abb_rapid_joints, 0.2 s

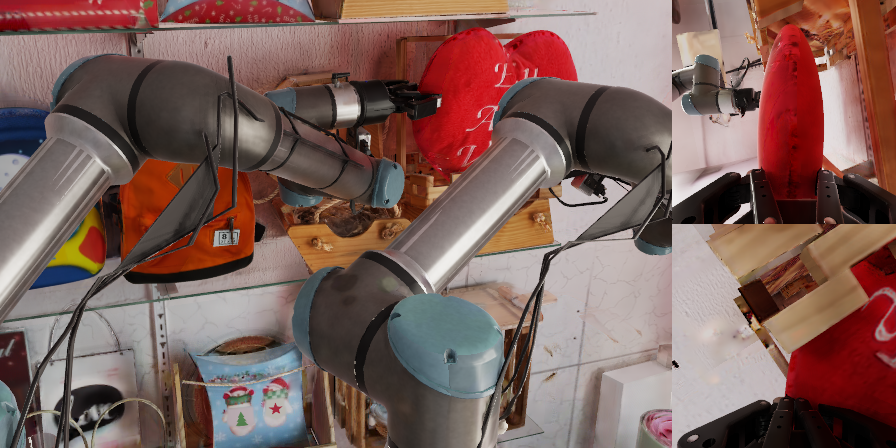R joints 21 -27 61 -230 -18 49, 637 -792 220, 99 7 9, -11 83 54, 0. L joints 39 -35 59 -207 -123 9, 573 -498 312, 10 -99 3, 98 11 17, 44. Camera -584 90 526, 89 -31 -34, -33 -95 0
T_ROB_R: MoveAbsJ [21.4,-27.1,60.8,-230.3,-18.2,49.2], vmax, fine, tool0;
T_ROB_R: g_MoveTo 0.3;
T_ROB_L: MoveAbsJ [39.1,-34.5,59.0,-206.9,-123.1,8.9], vmax, fine, tool0;
T_ROB_L: g_MoveTo 44.5;

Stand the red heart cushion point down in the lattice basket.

T_ROB_R: MoveAbsJ [21.8,-34.1,71.2,-208.4,-16.6,24.6], vmax, fine, tool0;
T_ROB_R: g_MoveTo 0.1;
T_ROB_L: MoveAbsJ [39.7,-33.5,58.4,-207.4,-122.5,1.2], vmax, fine, tool0;
T_ROB_L: g_MoveTo 4.8;
